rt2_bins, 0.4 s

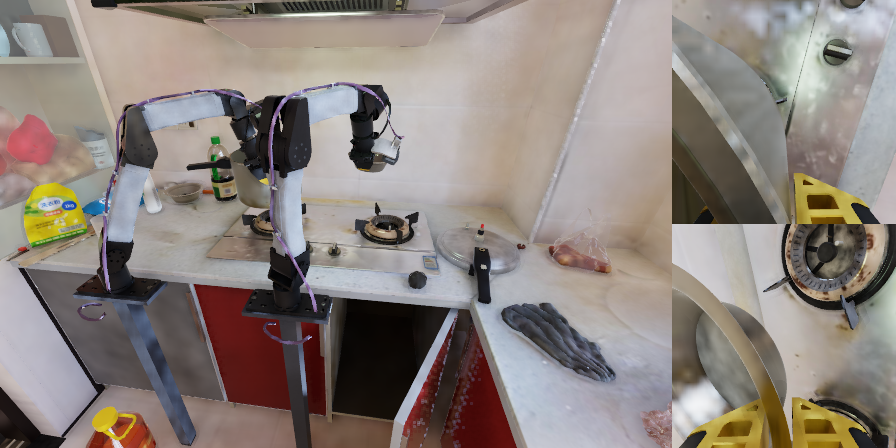R 359 -393 265, 53 -9 -84, -83 15 -54, 8. L 305 -95 224, 11 -29 -95, -96 -27 -3, 5. Camera -529 -425 542, 87 12 -48, 14 -99 0

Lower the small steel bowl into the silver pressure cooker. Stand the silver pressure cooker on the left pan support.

0 128 128 128 128 128 128 255 127 127 116 132 136 128 255
